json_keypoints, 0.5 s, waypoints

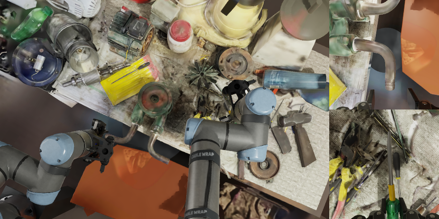R 630 -238 77, -5 3 -100, 70 -71 -5, 21. L 376 134 105, 23 -13 -96, -96 -18 -21, 50. Camera 391 -88 1278, 14 7 -99, 43 -90 0
{"right": {"points": [635.7, -241.1, 196.9, 615.6, -223.5, 78.2, 644.4, -252.5, 76.1]}, "left": {"points": [348.4, 148.9, 220.4, 342.7, 127.4, 97.5, 409.8, 139.8, 112.0]}}

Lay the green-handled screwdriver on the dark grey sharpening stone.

{"right": {"points": [672.7, -410.9, 198.0, 655.1, -404.2, 79.1, 671.9, -415.6, 77.7]}, "left": {"points": [348.6, 149.0, 220.5, 342.7, 127.4, 97.5, 410.2, 139.9, 112.1]}}
